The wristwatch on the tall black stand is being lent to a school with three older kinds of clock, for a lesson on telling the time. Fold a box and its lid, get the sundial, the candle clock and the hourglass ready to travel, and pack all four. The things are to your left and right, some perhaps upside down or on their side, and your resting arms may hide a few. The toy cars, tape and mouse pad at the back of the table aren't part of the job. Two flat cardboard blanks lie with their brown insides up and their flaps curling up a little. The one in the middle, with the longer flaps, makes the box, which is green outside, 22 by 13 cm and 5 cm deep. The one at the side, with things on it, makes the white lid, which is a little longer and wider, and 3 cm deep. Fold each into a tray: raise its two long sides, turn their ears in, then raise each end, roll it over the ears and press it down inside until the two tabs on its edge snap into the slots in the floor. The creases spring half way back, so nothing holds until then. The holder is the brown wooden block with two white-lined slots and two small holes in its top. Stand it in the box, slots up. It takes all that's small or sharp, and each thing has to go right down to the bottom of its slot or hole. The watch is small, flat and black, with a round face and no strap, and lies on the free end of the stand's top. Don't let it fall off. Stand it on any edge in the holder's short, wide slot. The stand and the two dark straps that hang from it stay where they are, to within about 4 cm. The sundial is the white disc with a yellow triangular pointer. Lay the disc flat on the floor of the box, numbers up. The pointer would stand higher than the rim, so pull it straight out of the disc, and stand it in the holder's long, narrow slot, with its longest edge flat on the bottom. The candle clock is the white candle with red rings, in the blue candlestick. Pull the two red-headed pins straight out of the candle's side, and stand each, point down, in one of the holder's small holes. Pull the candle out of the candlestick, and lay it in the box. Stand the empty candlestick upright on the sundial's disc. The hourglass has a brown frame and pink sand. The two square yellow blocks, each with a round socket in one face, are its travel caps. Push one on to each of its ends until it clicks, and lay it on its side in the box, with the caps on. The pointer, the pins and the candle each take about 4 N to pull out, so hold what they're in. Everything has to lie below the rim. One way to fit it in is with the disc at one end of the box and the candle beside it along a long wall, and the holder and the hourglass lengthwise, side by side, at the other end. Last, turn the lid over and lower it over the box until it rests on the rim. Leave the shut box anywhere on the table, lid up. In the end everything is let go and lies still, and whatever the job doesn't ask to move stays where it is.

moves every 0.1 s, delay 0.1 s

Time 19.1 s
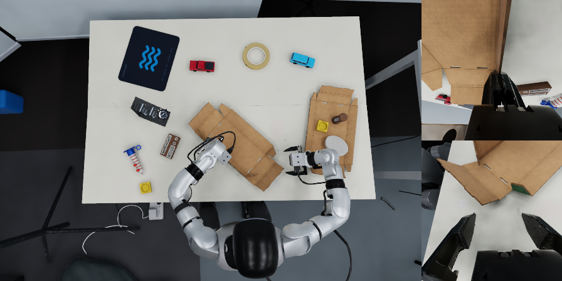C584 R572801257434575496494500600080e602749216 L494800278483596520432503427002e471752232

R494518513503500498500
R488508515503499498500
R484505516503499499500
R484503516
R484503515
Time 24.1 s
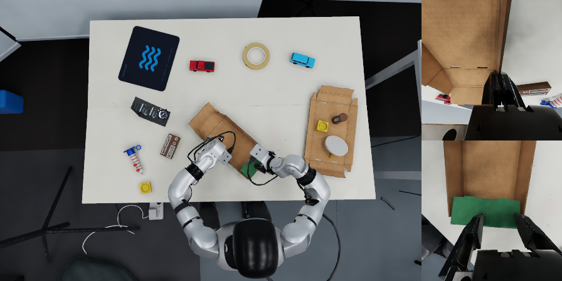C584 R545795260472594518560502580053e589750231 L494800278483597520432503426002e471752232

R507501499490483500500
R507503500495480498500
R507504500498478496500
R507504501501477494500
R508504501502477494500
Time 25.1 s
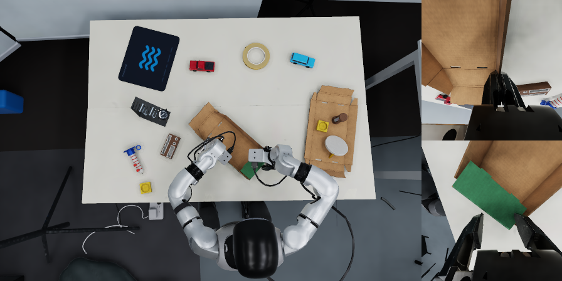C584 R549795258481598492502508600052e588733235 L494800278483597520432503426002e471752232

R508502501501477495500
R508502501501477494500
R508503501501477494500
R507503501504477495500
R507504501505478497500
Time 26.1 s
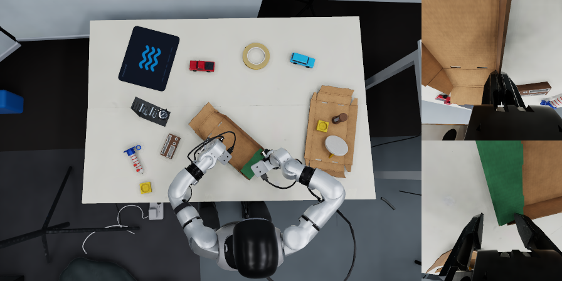C584 R554797259489599505442490581052e592730232 L494800278483597520432503426002e471752232

R504508501514483505500
R503507499508488503500
R502505498503494501500
R503504498
R503504498
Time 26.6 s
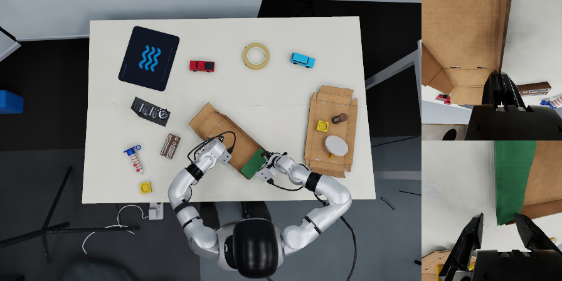C584 R554798261481597518431474567052e596730228 L494800278483597520432503426002e471752232

R504504498
R504504498
R503504497
R503504497
R503503498
R503503498
R503504497
R503504497
R503503497
R500503500497499497480
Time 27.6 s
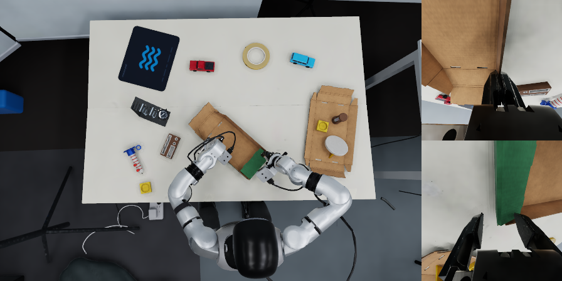C584 R554798261481596518431474567052e596730228 L494800278483597520432503426002e471752232

R498503503495498495480
R499504502493499494488
R499505500492499494500
R499504500492500494500
R498503501492499493500
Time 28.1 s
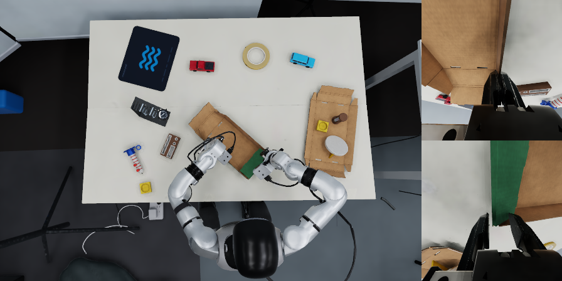C584 R553798263486598513427481566033e592731232 L494800278483597520432503427002e471752232

R499501501494500496500
R499501501492500493500
R498500502489500489500
R498500502492500491500
R500499502496501497500
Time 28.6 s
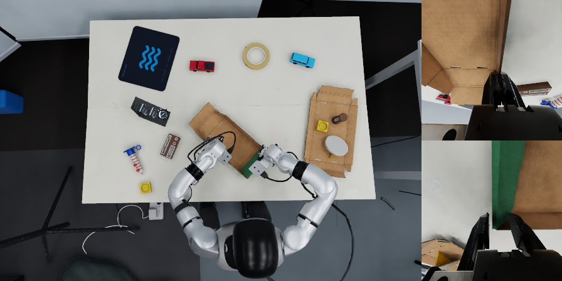C584 R552800263498600501425498566033e586732237 L494800278483597520432503427002e471752232

R502497502
R501497502
R501497502
R501497502
R501497502
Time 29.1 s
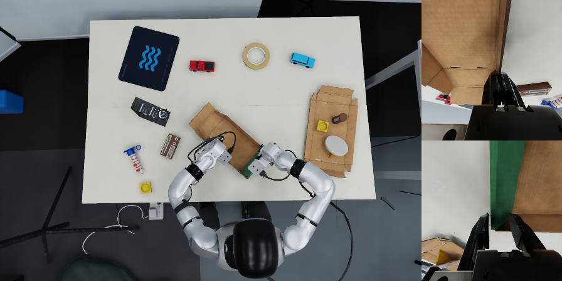C584 R552800263500600498425501566033e584732238 L494800278483597520432503427002e471752232

R500498502
R500499502
hold
hold
R500503500501500500489
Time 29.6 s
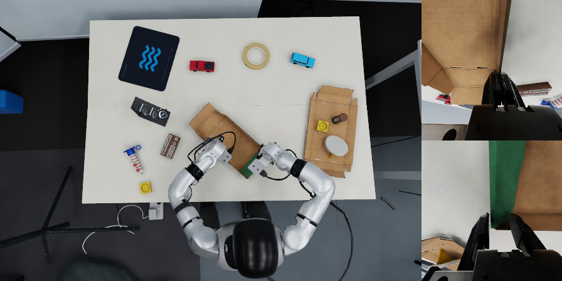C584 R552800263500600498425501566033e584732238 L494800278483597520432503427002e471752232

R501507500501500500489
R502510498500500499493
R502512497
R501511498
R501511497
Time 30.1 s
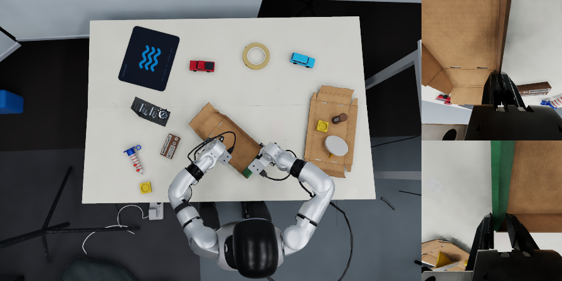C584 R552801263499600498426501567022e584733238 L494800277483597520432503427002e471752232

R501512497
R501511497
R501508497
R501505497
R501504497
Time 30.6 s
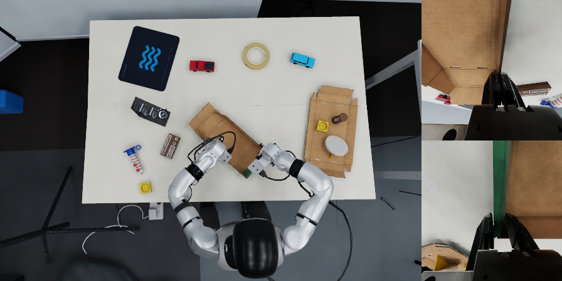C584 R552804263499600499426500567022e584734238 L494800277483597520432503427002e471752232

R501504497
R501504497
R500503497
R500502498
R500502499
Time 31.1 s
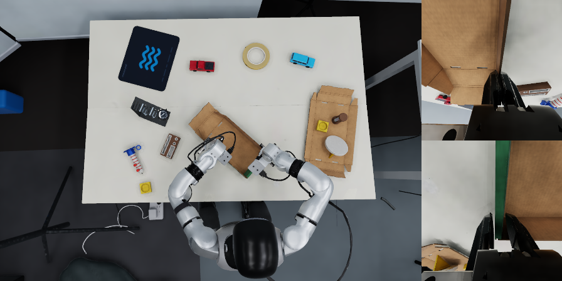C584 R553805263500600499426501567022e584735238 L494800277483597520432503427002e471752232

hold
R500500499500500500479
R500500499500500500479
R501500500500500500490
R501499502500501500492
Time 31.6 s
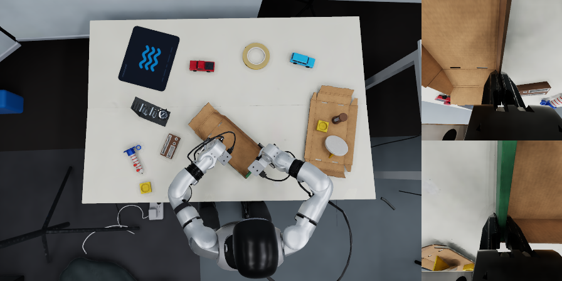C584 R553805262500600498425501567009e584735238 L494800277483597519432502427002e471752232

R501499501500501500492
R500499500500500500492
L501499501500501500514
L501499501500501500510
L501500500500501500507
hold
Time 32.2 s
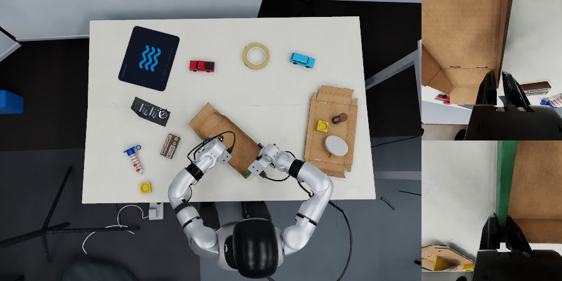C584 R553805262500600498425501567009e584735238 L494800278483596520432503426013e471752232

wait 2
L501485499
L500470499
L501466499
R503500504500492500492 L502476485500505495500
R505500507500484500492 L501484470499510490500e469485483
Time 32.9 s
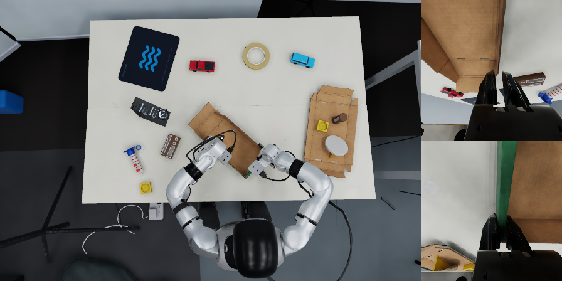C584 R553805262500600498425501566009e584735238 L494791277483596521431504427013e468748232

R504500506500485500492 L502490474500509491500e473483485
R502501506500484500492 L507498470499511490500
R501501506500482501492 L509506464499514488500
R501501506500483501492 L503504467499511490500
R500501506500482501492 L507500468500513488500
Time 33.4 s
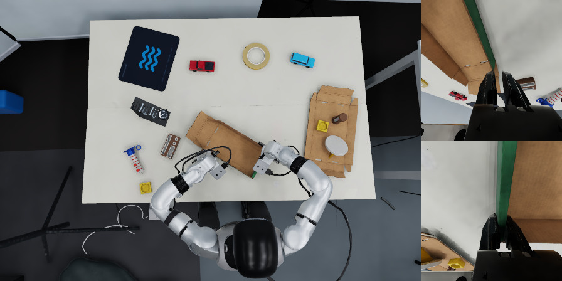C584 R555805265500600498413501549009e583735238 L492789264498598522423512438013e457743223

R498500507500481500492 L506500465501514487500e479486469
R498500506500483500492 L503502469500512489500e482486472
R498500506500483500492 L508502467500514488500
R497500507500481501492 L506504462499514487500
R497500506500483500492 L503503467499511489500
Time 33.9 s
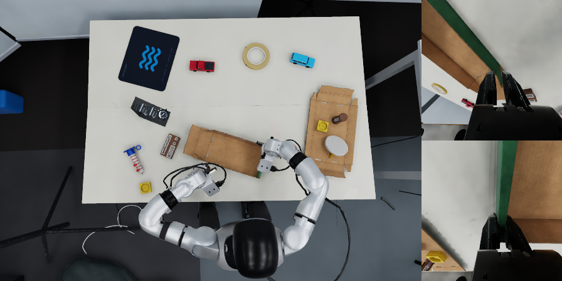C584 R555805268501600498404501527009e580735240 L493790251518596521416526453013e449738211

R497500506500483500492 L506501466500513488500
R496500507500483500492 L505502465500513487500
R496500506500484500492 L501503466499512490500
R498500505500487500492 L504503471499511490500
R498500504500489500492 L503504474498509492500
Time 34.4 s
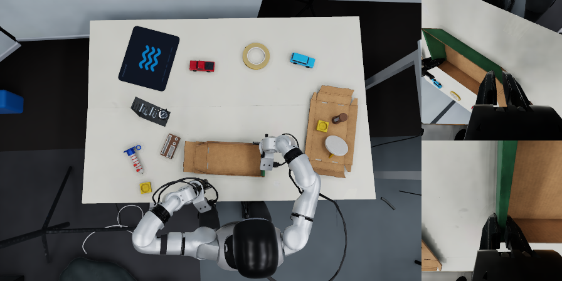C584 R553805271500600499400500503009e574736242 L493790237537591518414540468013e446727199

R497500504500490500492 L500505475498507493500
R499500503500491499492 L500505479498506494500
R500500503500493499492 L499505482497504496500
R500500502500494499492 L499505484497503497500
R500500502500495499492 L498504487497502498500
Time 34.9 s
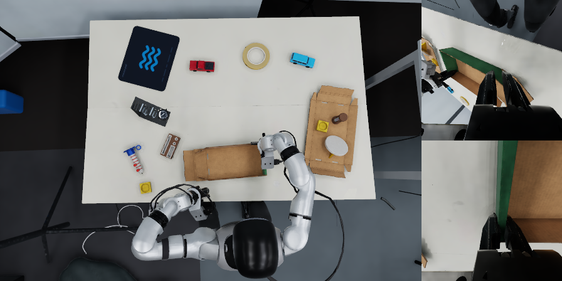C584 R551805272500600499401500490009e569737243 L494791230546588514415548478013e447722196

R499499503500492499492 L498504490497500499500
R497499503500489499492 L498504493497499499500
R496499504500487499492 L497504494497499500500
R498500503500489499492 L497504495497498500500
R502500503500494498492 L496504495497498501500
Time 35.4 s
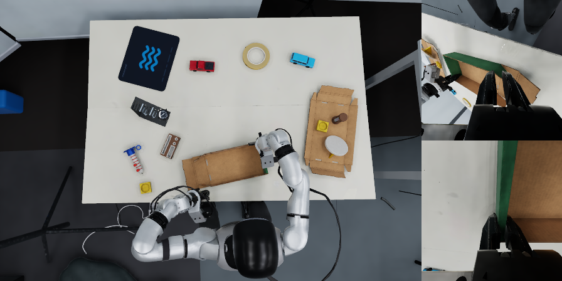C584 R548805273499600499403499476009e564737243 L494791228549587512416550481013e447721195

R504499502 L497503497
R504499502 L498502499
R504499501
R503499501
hold
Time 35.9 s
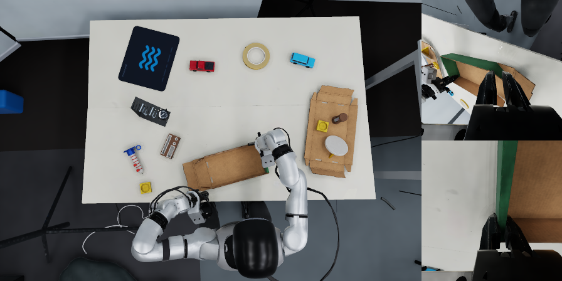C584 R549806274500600498404500473009e562737243 L493792227548587511415549478013e447721195

hold
hold
hold
hold
L505511502500499499488
L508522503501498499488
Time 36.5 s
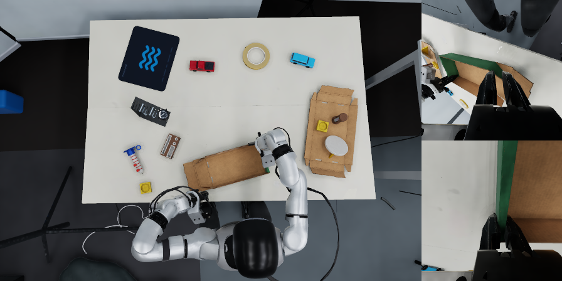C584 R549805274501600499404500472009e562737243 L493792227548587511416549478008e447722195

L507525508
L502522513503498502500
L498513518
L494506521
L497500523
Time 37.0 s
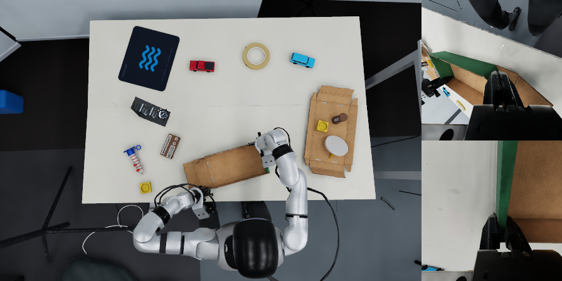C584 R549805274501600499404501472009e562737243 L496801231548587513417550476000e445732200

L503497524
L507496524
L507496524
L501483517
L495469510
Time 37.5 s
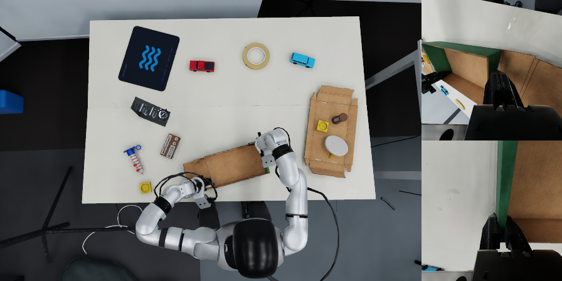C584 R549805274501600499404501472009e562737243 L497801240547587513416549476000e446738205

L489470517
L490478528
L492489525
L488493528
L487495533
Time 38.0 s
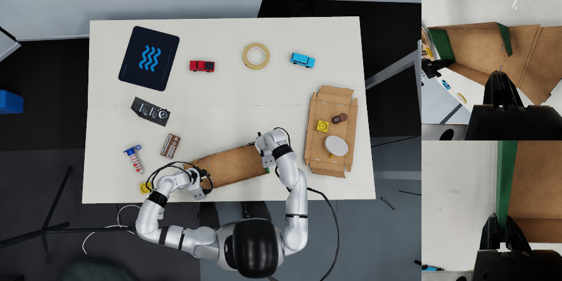C584 R549805274501600499404501472009e562737243 L493793248547587512416549476000e447736208

L488495533
L484498532
L483498535
L485497532
L488508520e512512516
